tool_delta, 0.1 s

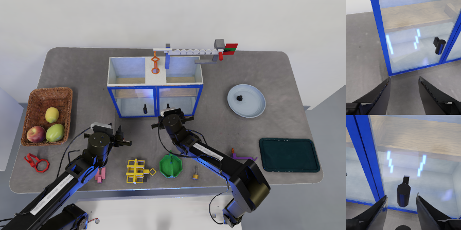R 23 858 408, -19 52 83, 97 0 23, 36. L -184 800 315, 15 52 84, 98 0 -18, 34. Camera 1002, 4 91 42, 100 -5 0

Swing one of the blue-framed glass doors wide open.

R502501510499501500501 L500500500500500500501
